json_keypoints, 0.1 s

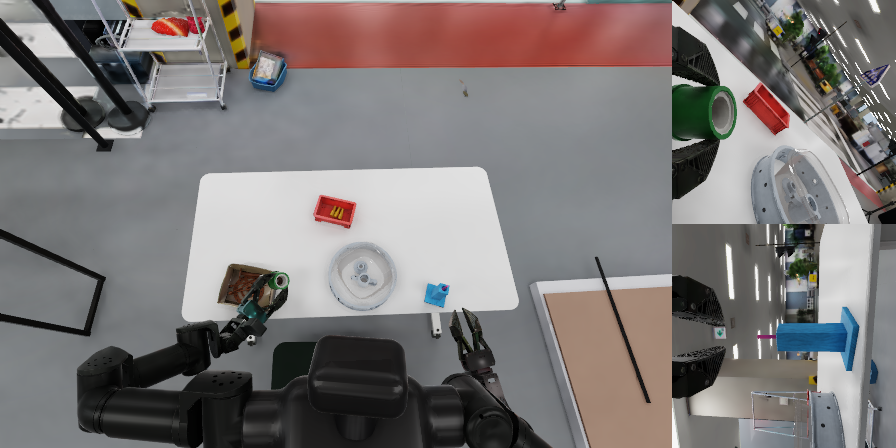R 241 -359 160, 98 20 0, -20 98 0, 23. L 364 200 109, 79 -56 -24, -58 -58 -56, 56. Camera 69 41 1227, 41 -2 -91, -2 -100 2
{"right": {"points": [123.5, -383.6, 160.0, 245.4, -380.5, 160.4, 236.6, -338.1, 160.5]}, "left": {"points": [269.1, 267.7, 137.8, 341.9, 178.1, 87.7, 386.3, 222.4, 130.6]}}

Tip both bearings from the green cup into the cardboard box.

{"right": {"points": [123.5, -383.7, 160.0, 245.4, -380.7, 160.4, 236.5, -338.0, 160.5]}, "left": {"points": [280.5, 294.7, 148.0, 358.1, 212.9, 103.5, 379.4, 228.1, 125.9]}}
